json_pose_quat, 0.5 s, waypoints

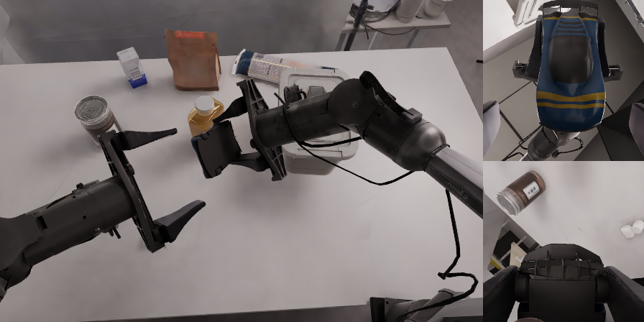R 301 4 253, 21 76 -62, -74 -28 -61, 66. L 214 78 320, 51 -83 -25, 75 27 61, 100. Camera -1 9 739, 47 -4 -88, -8 -100 0
{"right": {"position": [0.301, 0.004, 0.253], "rotation": [0.428, -0.796, 0.418, 0.091], "gripper": 0.066}, "left": {"position": [0.214, 0.078, 0.320], "rotation": [0.604, 0.593, 0.522, -0.106], "gripper": 0.100}}

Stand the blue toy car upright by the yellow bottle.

{"right": {"gripper": 0.025}, "left": {"position": [0.240, 0.048, 0.310], "rotation": [0.606, 0.587, 0.529, -0.096], "gripper": 0.099}}
